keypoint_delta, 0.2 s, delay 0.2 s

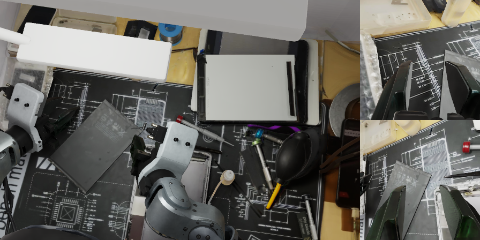R -55 731 166, -24 67 71, 83 52 -21, 35. L -204 770 245, 52 52 68, 84 -18 -51, 35. Camera 819, 0 96 27, 100 0 0

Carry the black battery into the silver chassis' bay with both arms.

R460512496501509493489508488 L500499482503502492512504490
